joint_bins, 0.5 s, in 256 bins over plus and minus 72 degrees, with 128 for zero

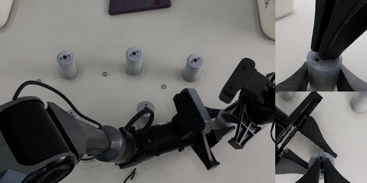R joints 2 86 -37 40 36 -84, 272 -211 82, 25 36 -90, 82 -57 0, 8. L joints -58 139 -69 15 -50 -6, 274 -206 37, 34 -90 -27, -94 -35 1, 35. Camera -2 -6 701, 46 -3 -89, -1 -100 3

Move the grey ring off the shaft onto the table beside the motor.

127 129 128 129 128 126 26 128 128 128 128 128 128 66
